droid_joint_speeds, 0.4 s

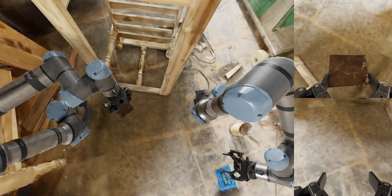R joints -234 -90 -125 -85 66 141, -374 -434 294, 13 59 -80, 99 -16 4, 87. L joints -146 -65 -122 -87 72 88, -20 100 430, -30 -11 -95, -58 81 9, 82. Camera -151 -25 1229, 20 -1 -98, -10 -100 -1

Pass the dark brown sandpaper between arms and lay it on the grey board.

[-0.21, -0.05, 0.10, -0.03, -0.06, -0.02, 0.00, -0.59, -0.66, 0.17, 0.89, -0.01, -0.98, 0.53]
